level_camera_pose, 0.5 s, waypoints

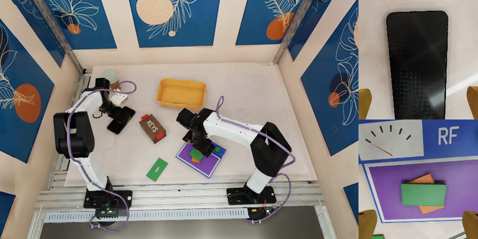R 66 881 371, -2 100 1, 77 2 -64, 81. L -322 900 556, 12 97 22, 87 0 -49, 93. Camera 961, -2 86 51, 100 2 0
R516720343498600501577502436081 L419725389512597522587500451093

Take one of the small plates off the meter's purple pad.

R517730341496600503577505437080 L420725389512597521587500451093
